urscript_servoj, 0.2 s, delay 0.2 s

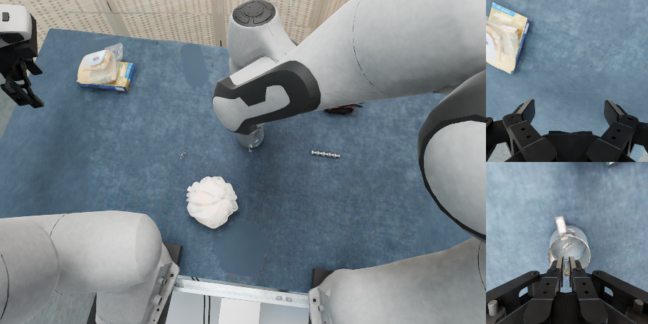R joints 5 11 31 -139 -11 148 8, 395 47 115, 0 0 -100, -15 -99 0, 7. L joints 13 -14 27 -147 9 134 53, 332 524 221, 0 0 -100, -91 -41 0, 85. Camera -1 -1 815, 36 6 -93, 16 -99 0
servoj([0.0894, 0.1889, 0.5392, -2.4180, -0.1845, 2.5755, 0.1421]) # right
rq_move(235) # right
servoj([0.2319, -0.2474, 0.4660, -2.5619, 0.1556, 2.3334, 0.9308]) # left
rq_move(0) # left

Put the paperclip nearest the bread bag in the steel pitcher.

servoj([0.0817, 0.1817, 0.5351, -2.4263, -0.1777, 2.5786, 0.1340]) # right
rq_move(254) # right
